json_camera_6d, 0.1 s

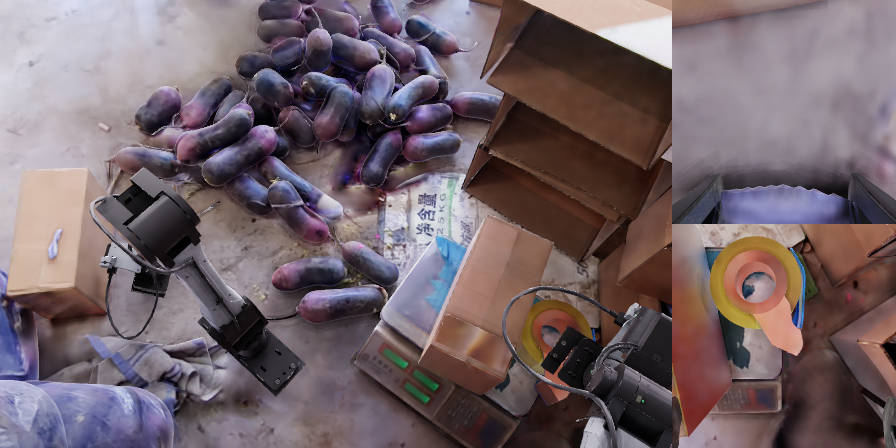R 369 211 843, 24 10 97, 80 54 -26, 97. L -401 115 1269, -40 35 85, 9 -90 42, 62. Camera 1213, 0 -42 -91
{"right": {"position": [0.369, 0.211, 0.843], "rotation": [0.551, -0.833, -0.047, 0.799, 0.543, -0.257], "gripper": 0.097}, "left": {"position": [-0.401, 0.115, 1.269], "rotation": [-0.912, -0.244, -0.329, 0.090, -0.903, 0.421], "gripper": 0.062}}

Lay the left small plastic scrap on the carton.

{"right": {"position": [0.369, 0.211, 0.843], "rotation": [0.550, -0.834, -0.046, 0.800, 0.542, -0.257], "gripper": 0.098}, "left": {"position": [-0.386, 0.114, 1.251], "rotation": [-0.923, -0.232, -0.307, 0.087, -0.904, 0.418], "gripper": 0.057}}
